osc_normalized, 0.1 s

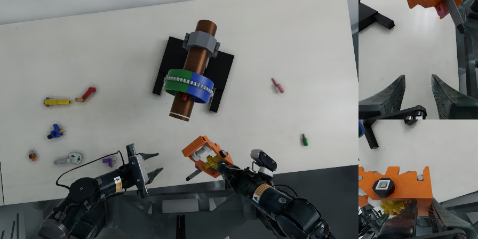R 154 -136 148, 24 44 -87, -54 -68 -49, 18. L 174 70 99, 17 -72 -67, -96 -27 5, 45. Camera 296 -17 696, 2 1 -100, -5 -100 -1

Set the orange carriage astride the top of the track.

[-0.003, 0.002, 0.002, -0.002, -0.005, 0.006, 1.00, 0.022, -0.036, 0.083, -0.078, 0.023, 0.062, 0.08]
